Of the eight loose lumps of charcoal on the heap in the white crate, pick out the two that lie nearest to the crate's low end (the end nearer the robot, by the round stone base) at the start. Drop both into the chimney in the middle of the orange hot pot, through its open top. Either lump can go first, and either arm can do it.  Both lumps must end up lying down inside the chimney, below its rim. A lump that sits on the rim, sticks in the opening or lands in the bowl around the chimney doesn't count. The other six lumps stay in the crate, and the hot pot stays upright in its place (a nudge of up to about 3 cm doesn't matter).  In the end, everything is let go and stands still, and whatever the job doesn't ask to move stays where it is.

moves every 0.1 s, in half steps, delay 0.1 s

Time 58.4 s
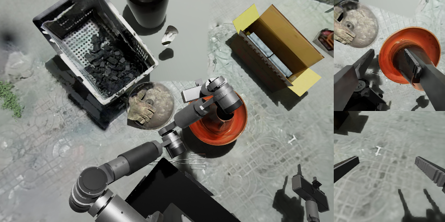C584 R685764201545569556577501436092e609718100 L533714293500600508595498530051e502686251 E500543

L385502556499480498500
L382502555499480498500
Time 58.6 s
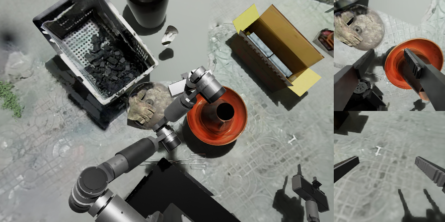C584 R685764201545569556577501436092e609718100 L521715299500600508593497537051e496688255 E500543

L382500555499480498500
L382500555499480498500e450500536
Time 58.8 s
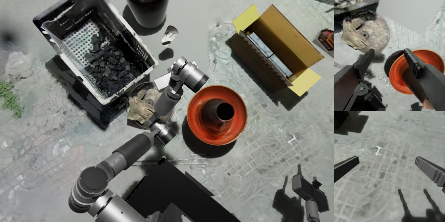C584 R685764201545569556577501436092e609718100 L508715305500600507590497544051e490690260 E500543

L384500557499480498500e450496536
L385500556499478498500
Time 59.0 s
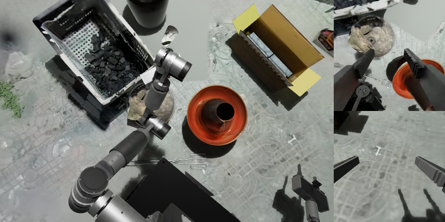C584 R685764201545569556577501436092e609718100 L495715311500600506586497550051e484690264 E500543

L382502555499478498500
L382502555499480498500
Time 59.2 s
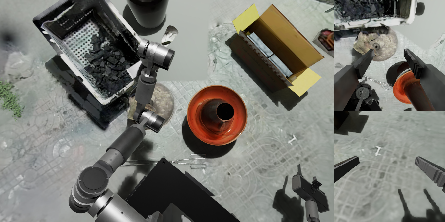C584 R685764201545569556577501436092e609718100 L482715317500600506582497557051e477689268 E500543

L388514556497478497500
L391524553499474496500
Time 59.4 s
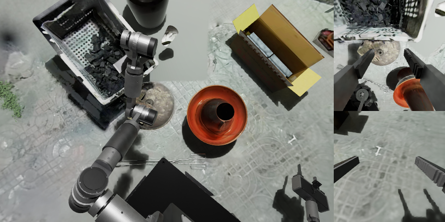C584 R685764201545569556577501436092e609718100 L470716323501600505577496564051e469688272 E500543

L409536544499478498500
L428546536499484498500
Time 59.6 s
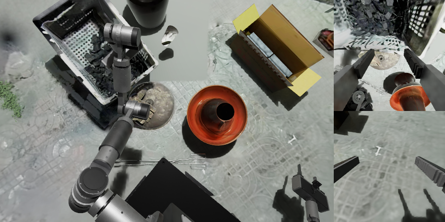C584 R685764201545569556577501437092e609718100 L459719329502600505571496571051e462687275 E500543

L446562526499488498500
L460574520500490500500
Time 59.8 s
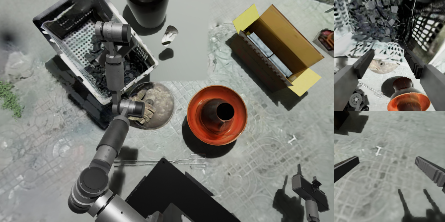C584 R685764201545569556577501437092e609718100 L452725333502600504567495574051e458688275 E500543

L479594512500492500500
L494608505499492498500
